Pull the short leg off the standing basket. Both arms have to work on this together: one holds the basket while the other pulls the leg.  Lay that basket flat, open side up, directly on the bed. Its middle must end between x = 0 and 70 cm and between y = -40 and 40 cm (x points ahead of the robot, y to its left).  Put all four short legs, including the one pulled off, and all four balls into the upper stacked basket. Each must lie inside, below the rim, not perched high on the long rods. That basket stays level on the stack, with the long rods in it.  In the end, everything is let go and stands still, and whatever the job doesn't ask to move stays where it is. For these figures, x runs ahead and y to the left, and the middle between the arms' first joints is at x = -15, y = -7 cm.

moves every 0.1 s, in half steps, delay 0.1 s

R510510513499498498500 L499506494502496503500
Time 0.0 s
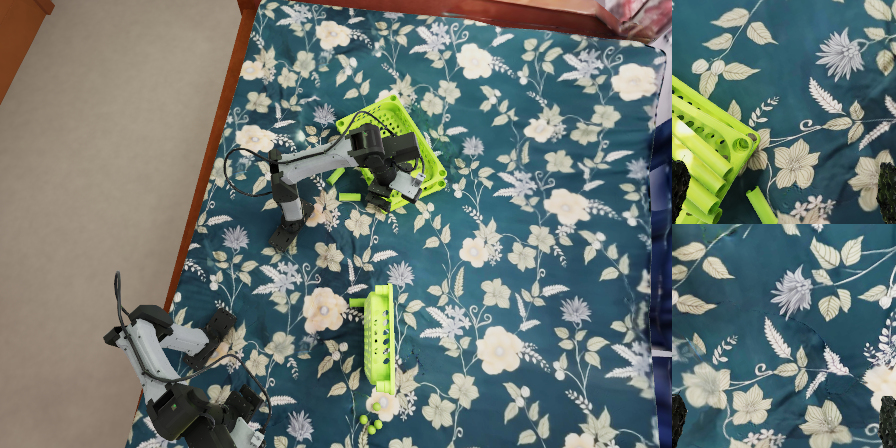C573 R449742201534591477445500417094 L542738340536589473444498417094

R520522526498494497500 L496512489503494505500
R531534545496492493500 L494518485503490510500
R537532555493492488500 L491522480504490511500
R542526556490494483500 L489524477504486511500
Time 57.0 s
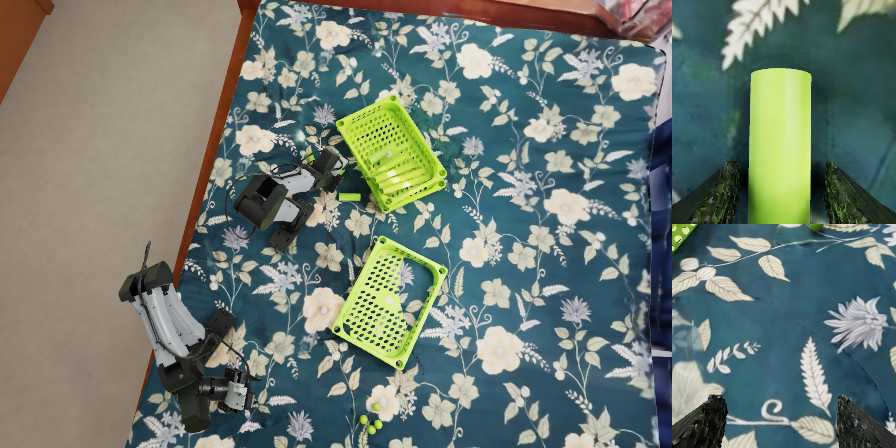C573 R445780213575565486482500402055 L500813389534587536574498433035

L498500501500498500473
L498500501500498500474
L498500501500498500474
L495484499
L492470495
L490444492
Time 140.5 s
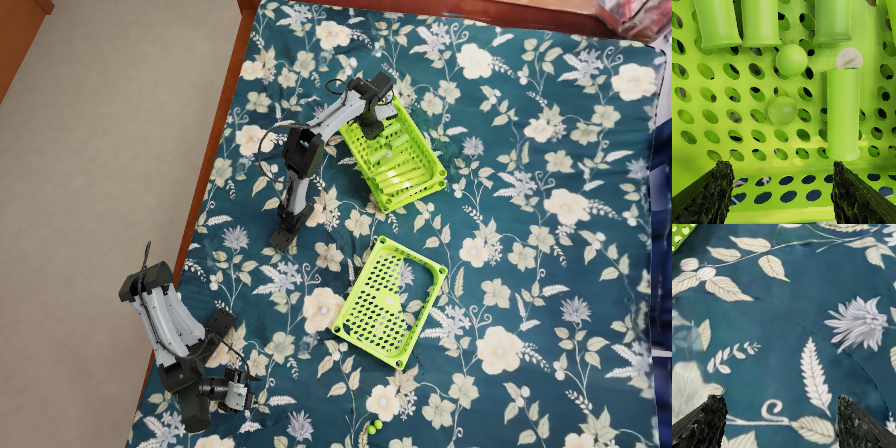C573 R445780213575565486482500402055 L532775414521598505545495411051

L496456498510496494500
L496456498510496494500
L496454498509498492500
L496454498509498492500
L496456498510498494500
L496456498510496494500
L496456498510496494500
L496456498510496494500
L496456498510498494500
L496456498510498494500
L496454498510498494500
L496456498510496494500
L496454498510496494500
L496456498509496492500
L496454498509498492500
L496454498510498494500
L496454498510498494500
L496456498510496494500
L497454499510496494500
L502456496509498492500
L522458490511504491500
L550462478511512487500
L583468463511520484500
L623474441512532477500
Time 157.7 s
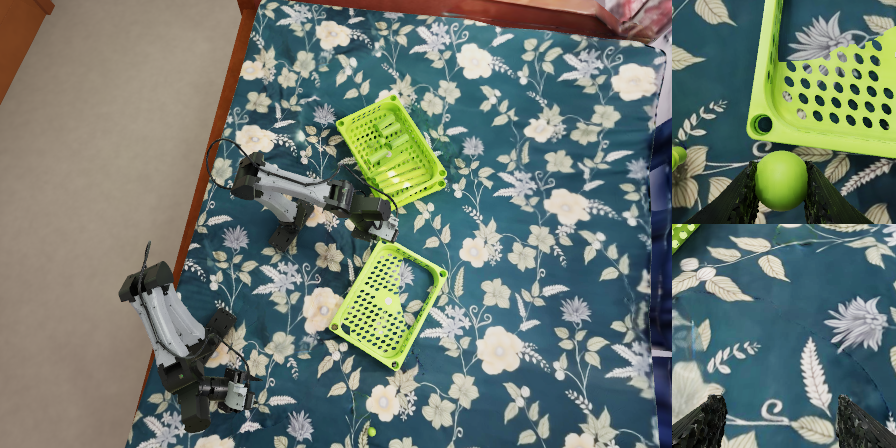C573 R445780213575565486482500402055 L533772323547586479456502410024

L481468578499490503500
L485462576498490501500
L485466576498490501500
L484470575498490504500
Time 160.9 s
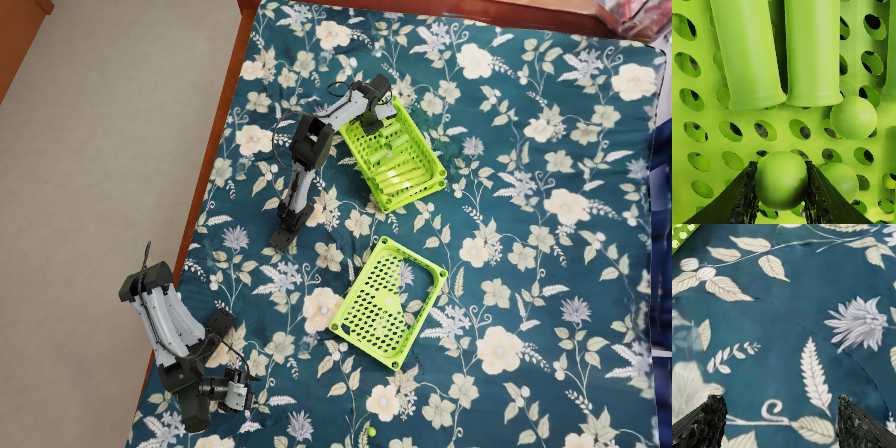C573 R445780213575565486482500402055 L535790425523597507543496410024

L493526516502494499500
L489526509500496500517
L485524502498496504517
L483516503498496504511
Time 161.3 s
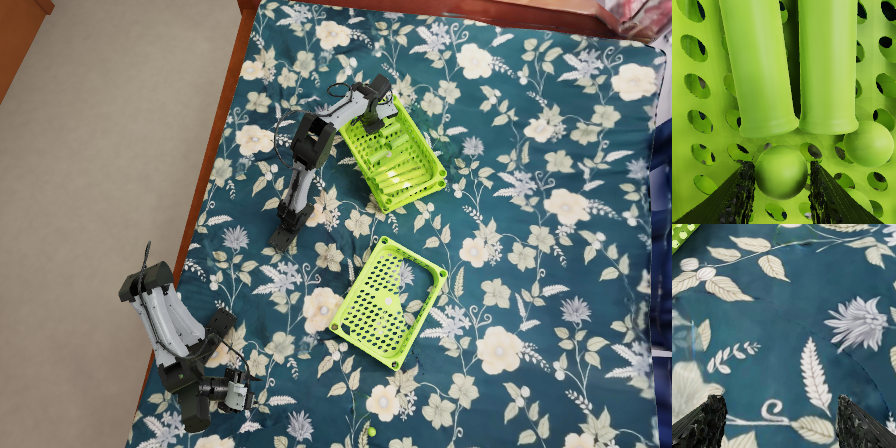C573 R445780213575565486482500402055 L536792427525596510544498410035

L482512501
L484510500
L484510500
L481488499
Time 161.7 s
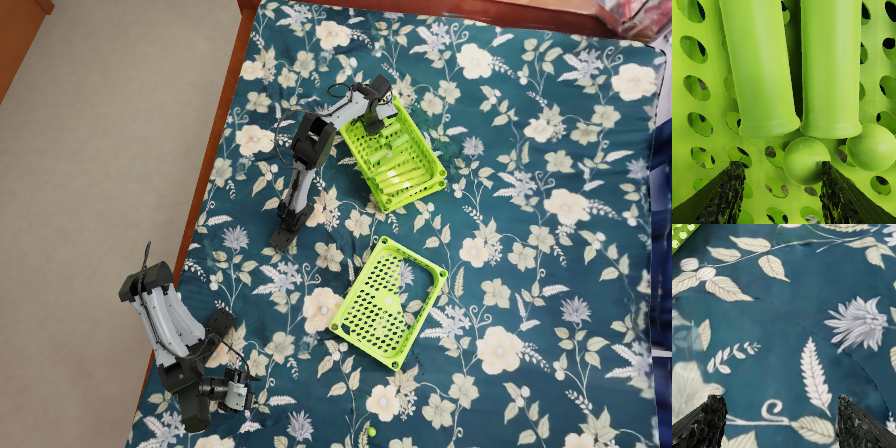C573 R445780213575565486482500402055 L536792427525596510544498410040

L480466498
L480436498
L478406499
L476394495
L471398487494496506500
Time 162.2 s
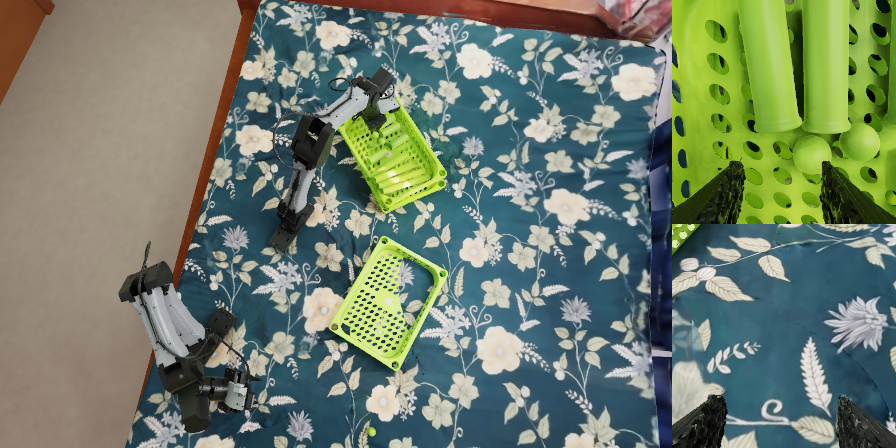C573 R445780213575565486482500402055 L538784429527596512544499410040

L466418481492496507511
L463436477491496508511
L463466477489498509506
L468484482489498509500
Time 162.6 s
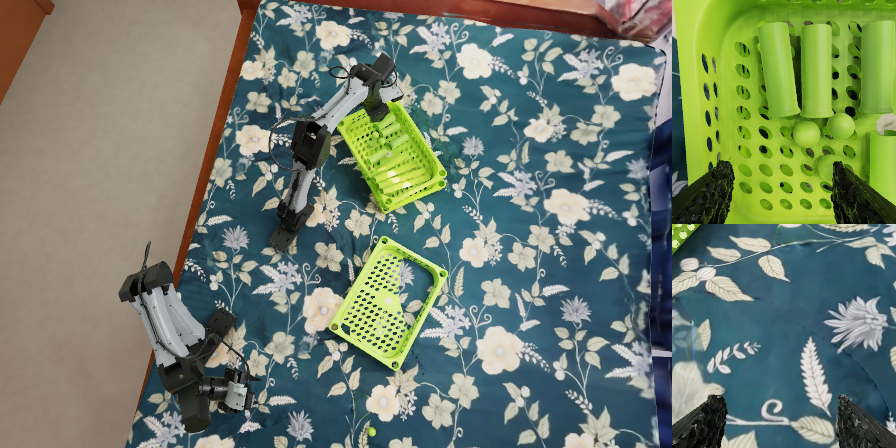C573 R445780213575565486482500402055 L537770429527595513544500410051

L471496487491498508500
L474498492492498507500
L478498494494498506500
L479498496496498505500
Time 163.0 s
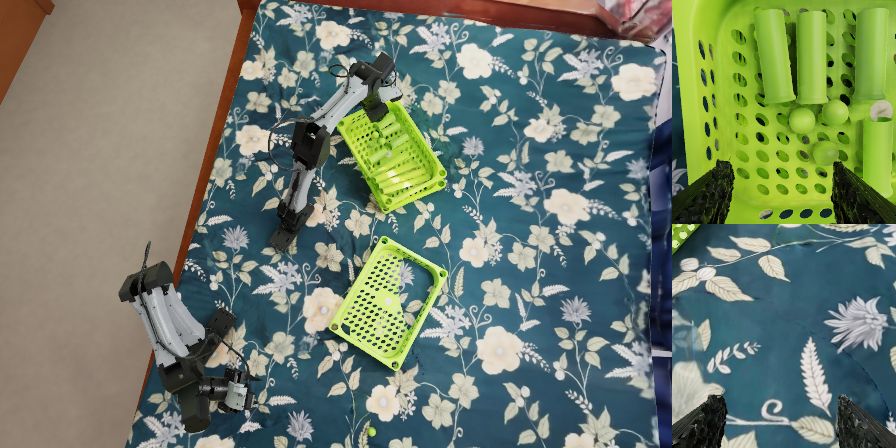C573 R445780213575565486482500402055 L536769428526596511545499410051

L480496498
L480496498
L480496498
L480496498
L480496498
L480496498
L485496497
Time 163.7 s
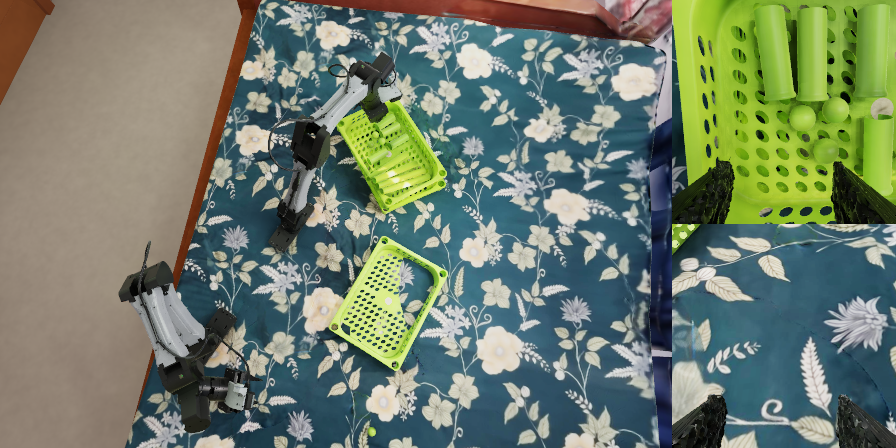C573 R445780213575565486482500402055 L535770428525596511545498411051

L489494497
L496494498
L498496497
L499496498
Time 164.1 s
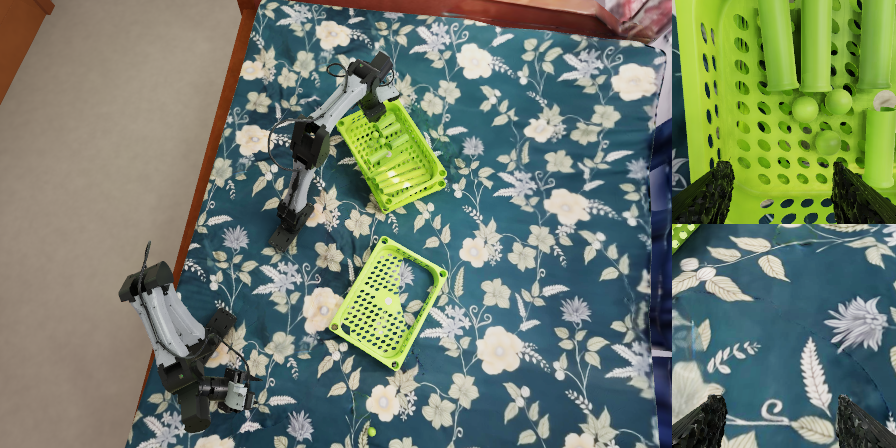C573 R445780213575565486482500402055 L534769427524597510546498411051

L499496498
L499496498
L499496498
L499496498
L499496498
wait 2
L500496500
L505498497
L518498492502504499500
L540502481503510498500
L565506469506514494500
L598512449508522493500
L624518434508528490500
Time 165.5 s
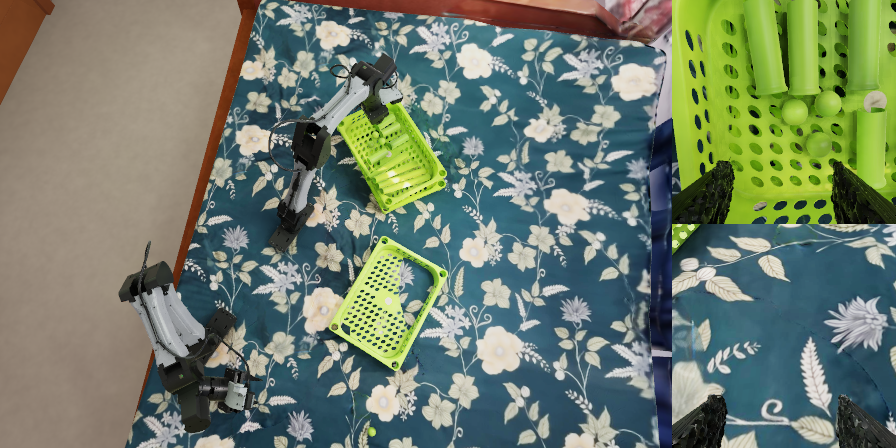C573 R445780213575565486482500402055 L538769424524597510542498409051

L640526418509530488500
L651534402508532486500
L661536380509534483500
L664540353509536483500
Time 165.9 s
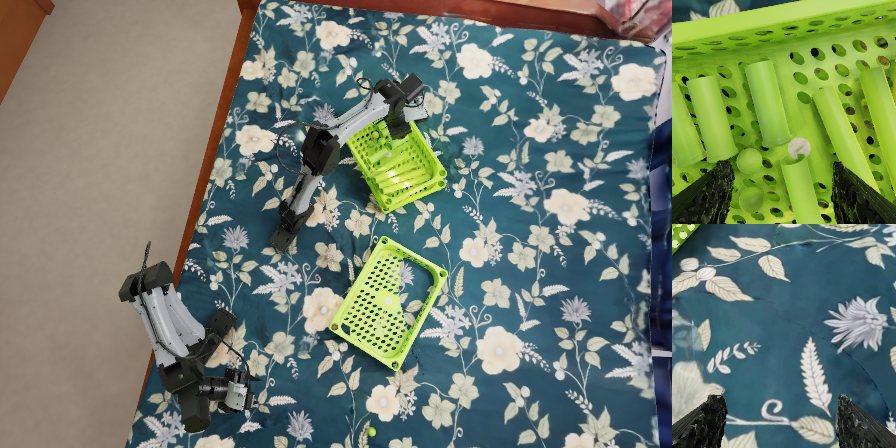C573 R445780213575565486482500402055 L558771409531595508523500403051

L664544325507540480500
L658544300507542477500
L647542277505542474500
L633540252503544473500
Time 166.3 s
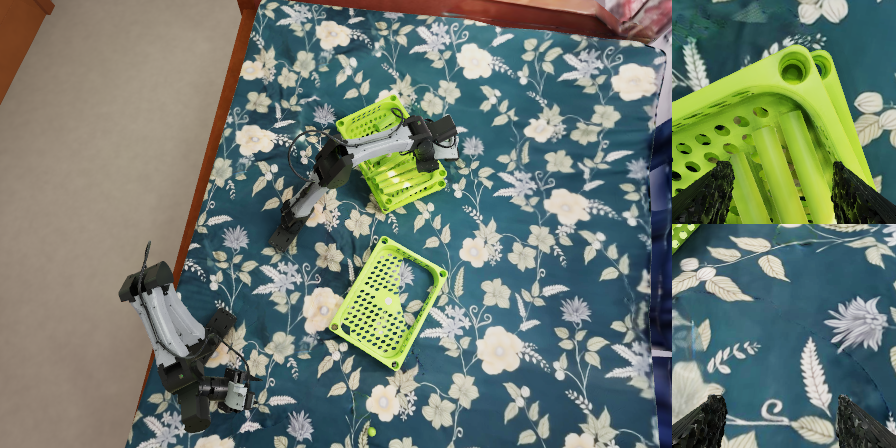C573 R445780213575565486482500402055 L582776378539592502497503400051

L614538229499546470500
L576528314498528478500
L556528303496528477500
L539526275493532476500
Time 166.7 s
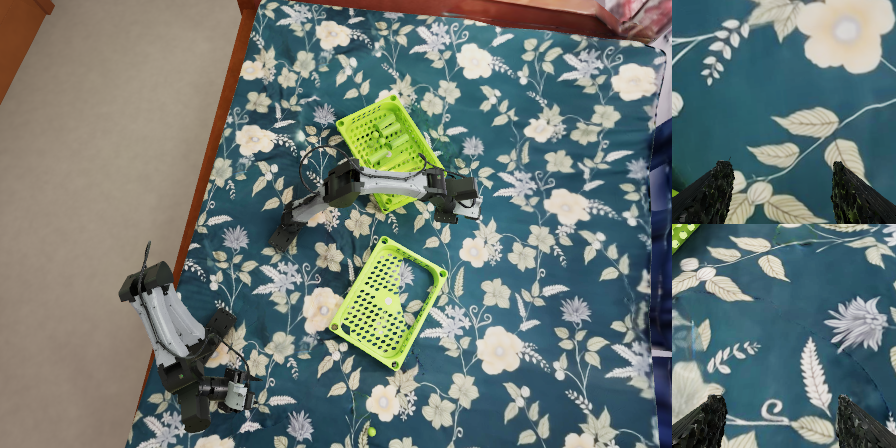C573 R445780213575565486482500402055 L596780337547587490471504404051

L519530217491540473500
L509528270491534480500
L484528259488536479500
L466522260484534477500
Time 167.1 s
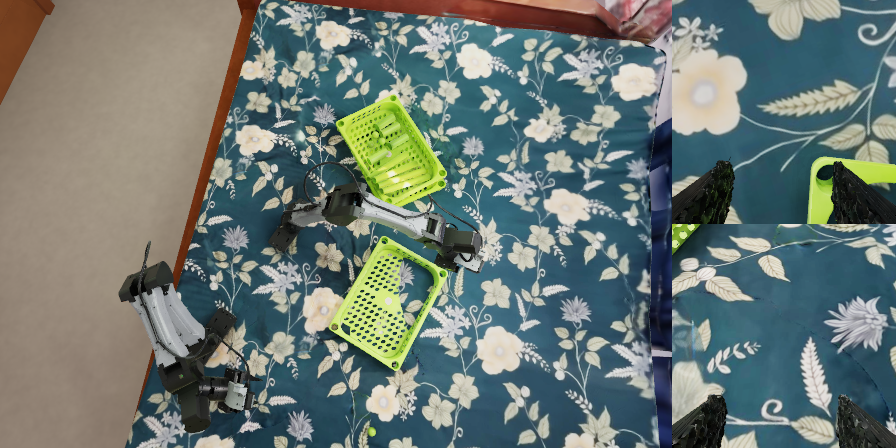C573 R445780213575565486482500402055 L595783298551583476450506413051

L435524227480538477500
L443522285483530482500
L419520279481534483500
L401516289478532483500
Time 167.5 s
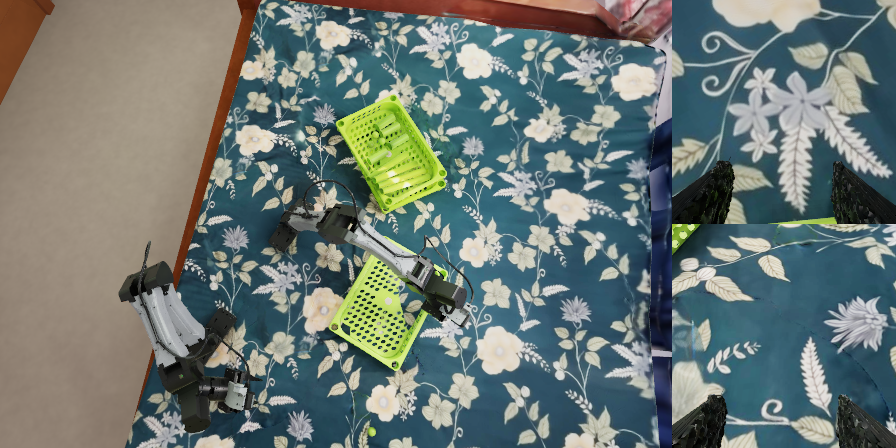C573 R445780213575565486482500402055 L584786260550577461433505426051

L373516273475536485500
L395516325480528489500
L378514328478530490500
L371512344478526490500
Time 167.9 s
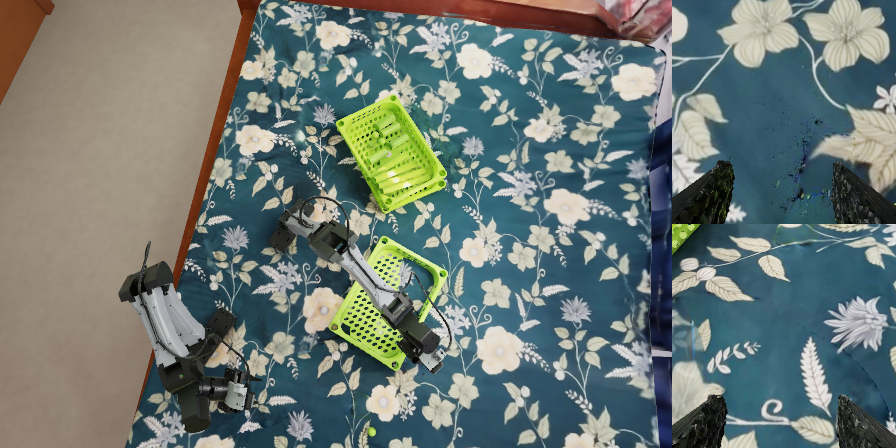C573 R445780213575565486482500402055 L564788229544572446419504441051

L355512344474528492500
L331514342475532494500
L328514358476530495500
L355510388477524497500
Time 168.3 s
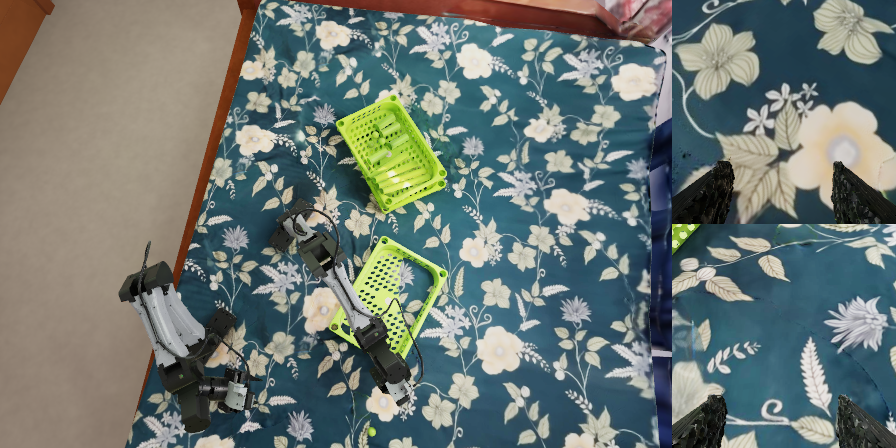C573 R445780213575565486482500402055 L540789207535566434410502456051

L391506418479516496500
L421506440482510497500
L454506462485504497500
L478508478489500497500
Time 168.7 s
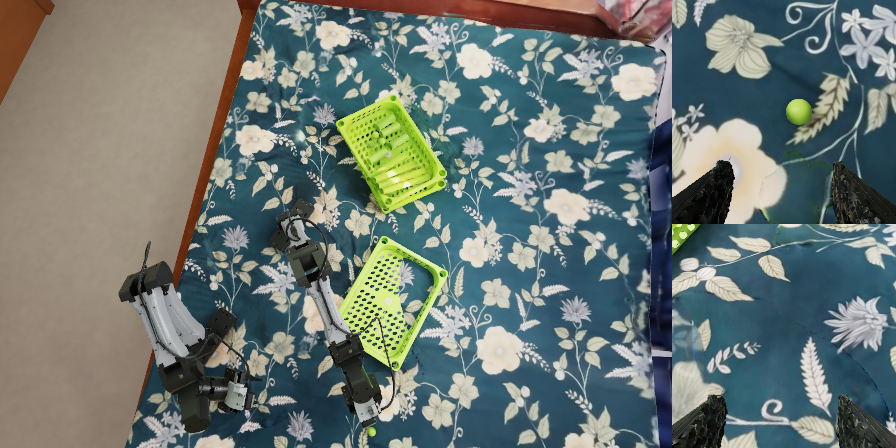C573 R445780213575565486482500402055 L521790195527562426406500467051

L489508485490498499500
L493510488492500498500
L490510487493500500500
L491512489493500500500
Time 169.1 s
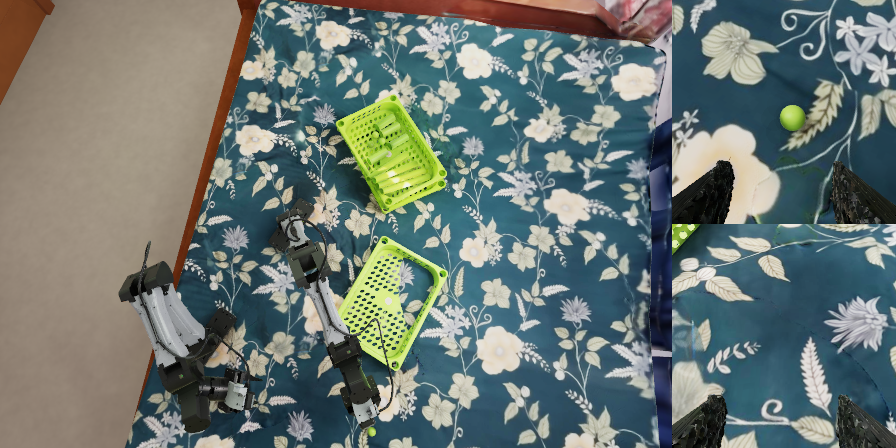C573 R445780213575565486482500402055 L520789194527560425406500466051

L489512490493500500500
L489512490493500500500
L489512490493500500500
L491510489493500500500
L490510487493500500500
L491506489495500499500
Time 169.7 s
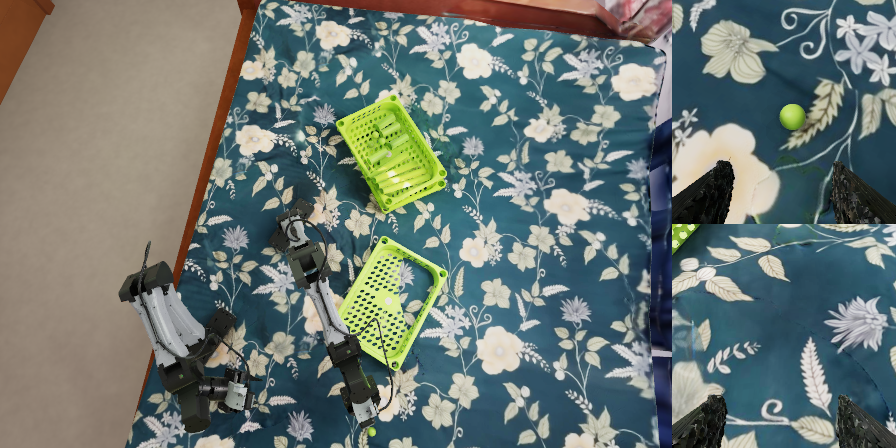C573 R445780213575565486482500402055 L520790194527560425406500466051

L491502489495500499500
L491500489495500499500
L491500489495500499500
L491500489495500499500
L491500489495500499500
L493500488495500499500
L494502490495500499500
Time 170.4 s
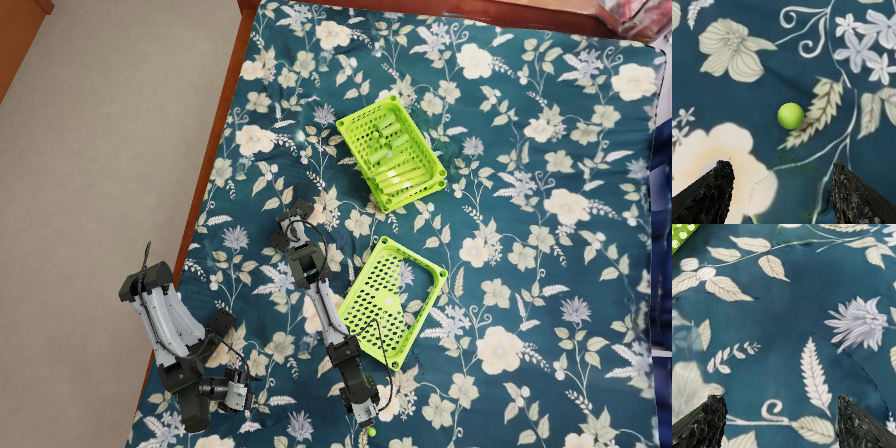C573 R445780213575565486482500402055 L519790194527560425406500466051

L497504495
hold
hold
hold
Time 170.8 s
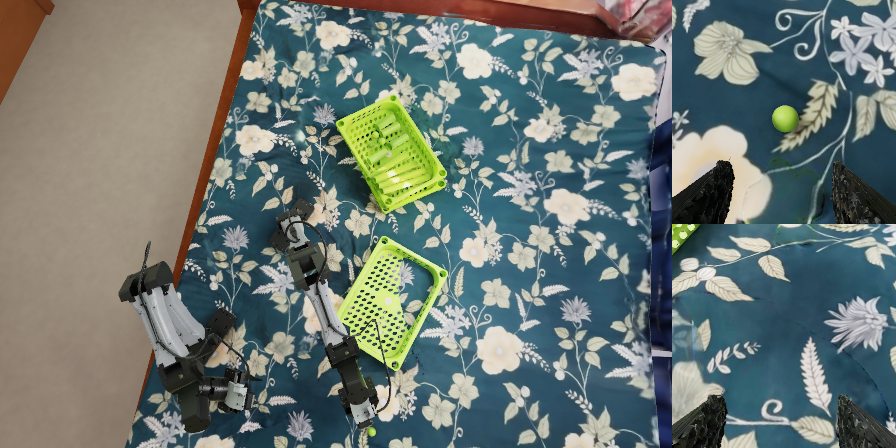C573 R445780213575565486482500402055 L519791193527559424406500466051

hold
hold
hold
hold
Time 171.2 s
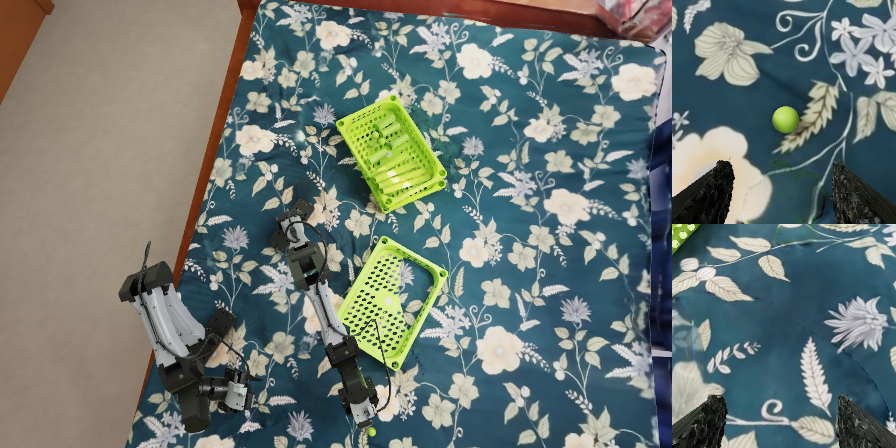C573 R445780213575565486482500402055 L519791193527559424406500466051

hold
hold
hold
L501518495
L503534489
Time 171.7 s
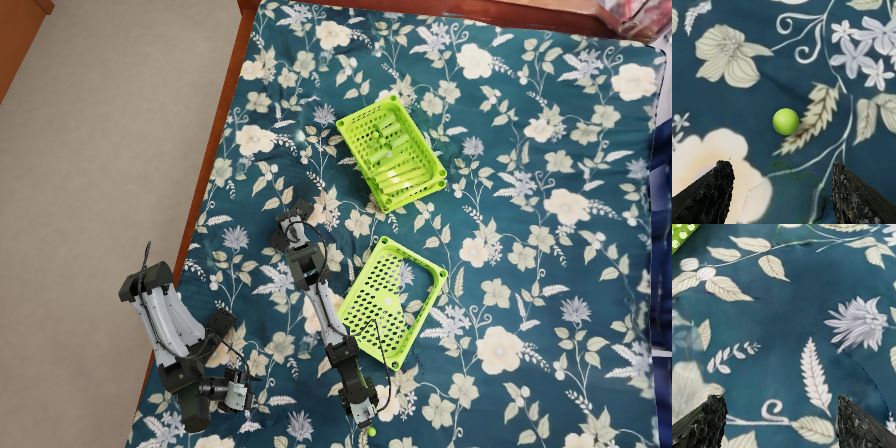C573 R445780213575565486482500402055 L519791193527558423406500466051

L506554478
L508564470
L514554457
L518530443491502496500
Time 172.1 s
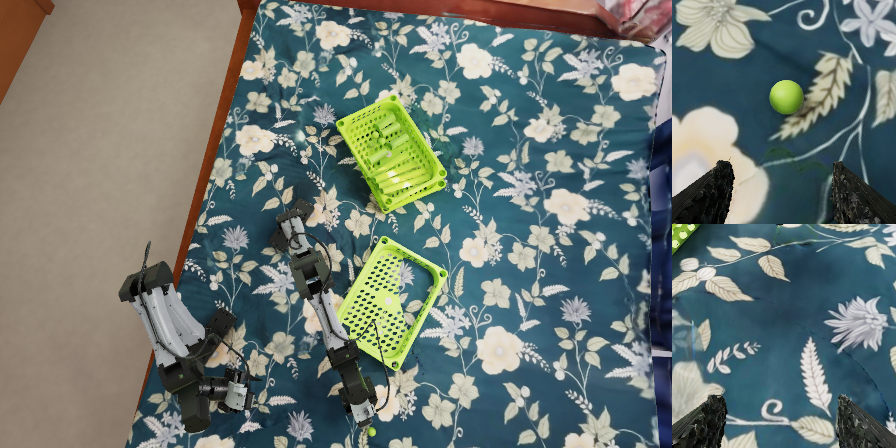C573 R445780213575565486482500402055 L519804192526562426406499466051

L518492448488500495500
L519478449488500495500
L517476450488500495500
L514480457491502496500
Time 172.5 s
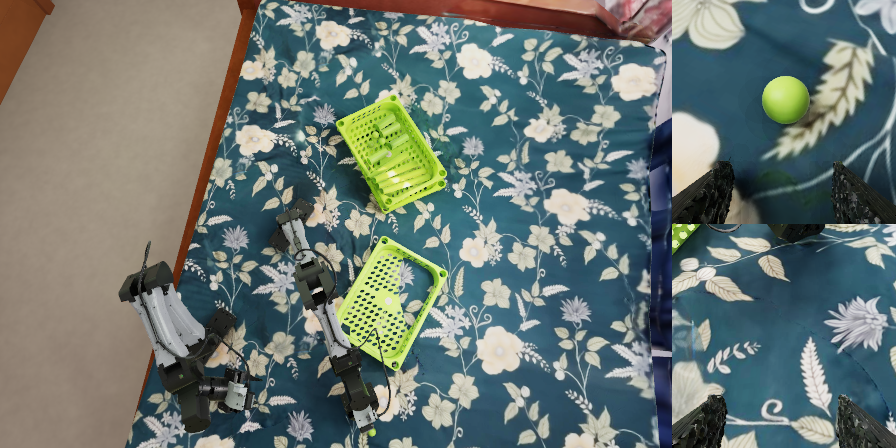C573 R445780213575565486482500402055 L521811186527561425406499466051

L511494468
L510500473
L509496472
L507494480
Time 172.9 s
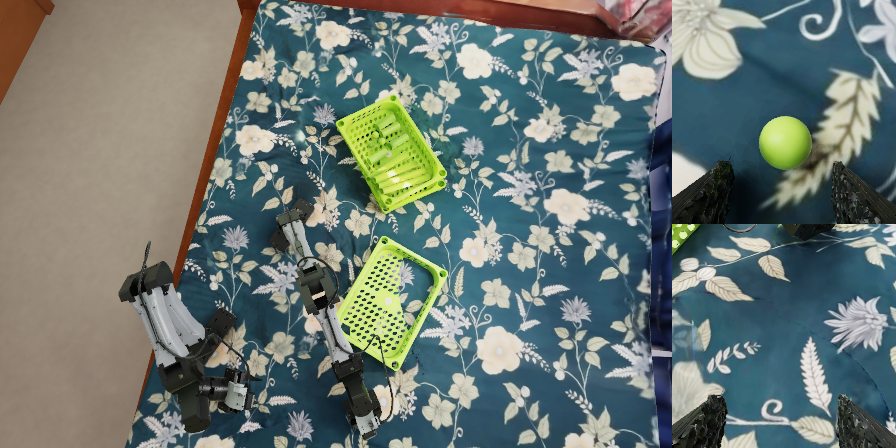C573 R445780213575565486482500402055 L523812181528558423406500466051

L504496484
L504500486
L504504484
L504506484
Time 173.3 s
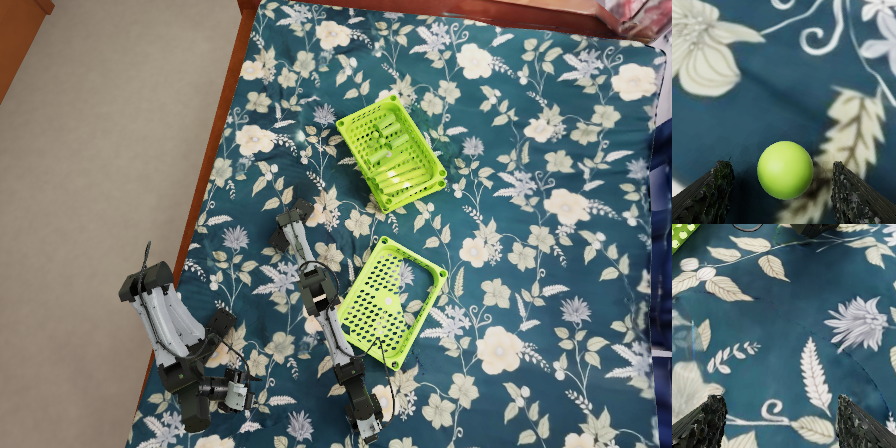C573 R445780213575565486482500402055 L524812178528556422406500466051

L501508490
L499508498506502503500
L497508502506502503500
L497508502506502503500
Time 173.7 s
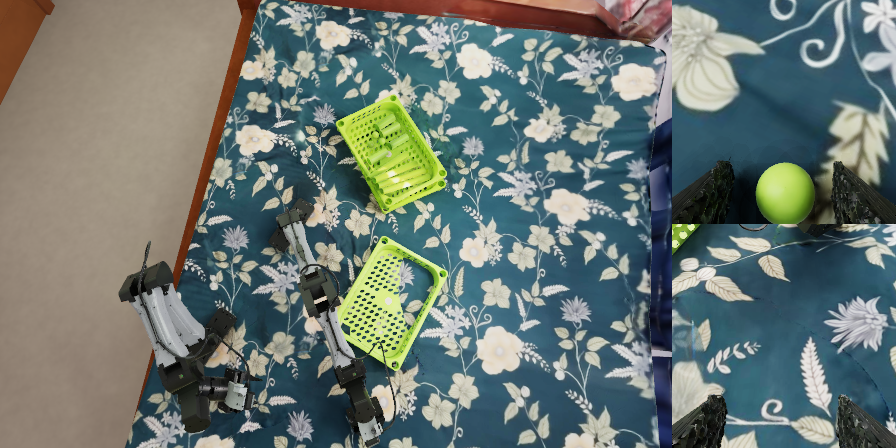C573 R445780213575565486482500402055 L525812176528555422406500466051

L497508502506502503500
L498508504506502503500
L498508504508502502500
L498508504506502503500
L497508502506502503500
L497508502
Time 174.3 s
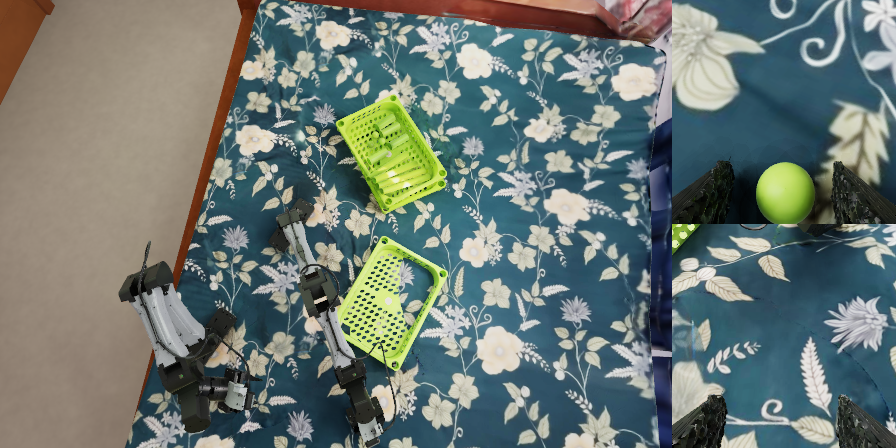C573 R445780213575565486482500402055 L525812176528556422406500466051

L497508502
L497506502
L498508504
L495508503
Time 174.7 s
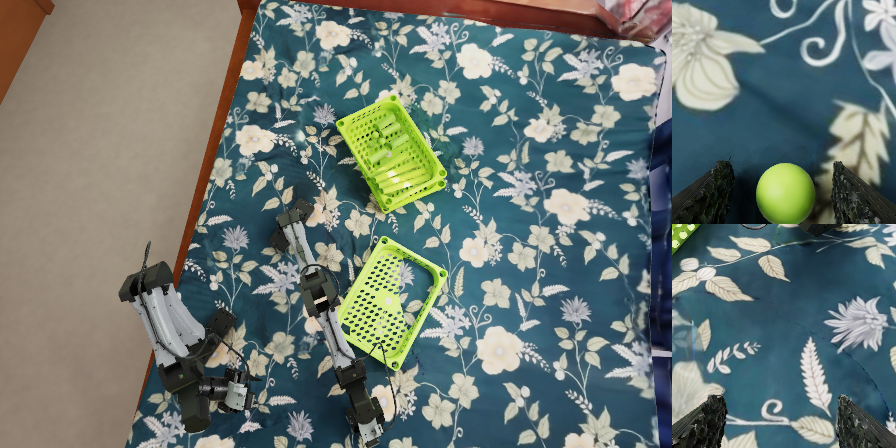C573 R445780213575565486482500402055 L525812176528557422406500466051

L497506502
L498508504
L497508502
L497506502
L497506502
L497508502
L497508502
L497506502
L498506504
L497508502
L497508502
L497508502503502501495
L498508504503502501495
L498508504503502501492
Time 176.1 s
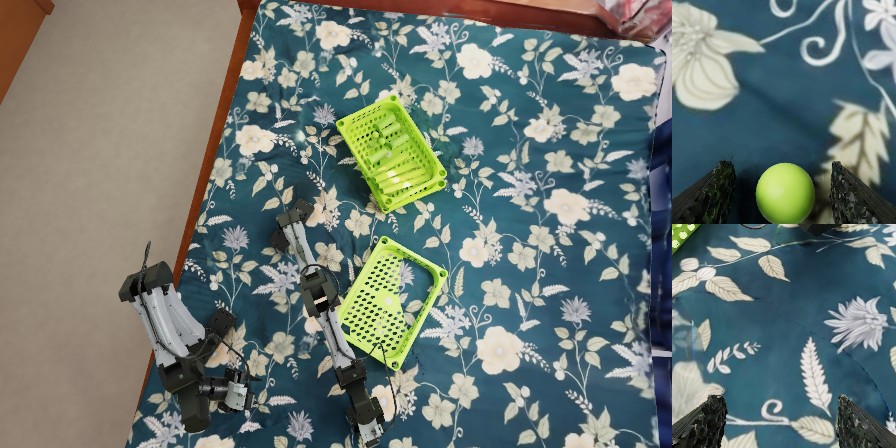C573 R445780213575565486482500402055 L525812176528557423406500466048

L498508504503502501492
L497506502503502501492
L498506504503502501492
L498506504503502501492
